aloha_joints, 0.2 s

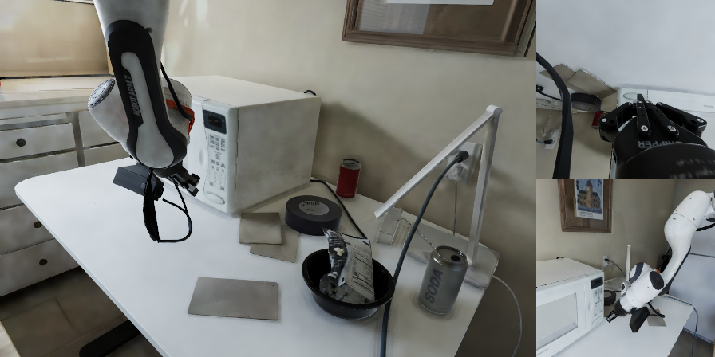R joints -29 26 40 -133 -132 159 122, 552 149 91, 62 4 -78, -11 99 -3, 0. Camera 58 -508 479, 71 59 -39, 66 -75 7
[-0.512, 0.445, 0.700, -2.315, -2.300, 2.775, 2.135, 0.00]

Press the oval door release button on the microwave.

[-0.484, 0.567, 0.700, -2.255, -2.344, 2.717, 2.167, 0.00]
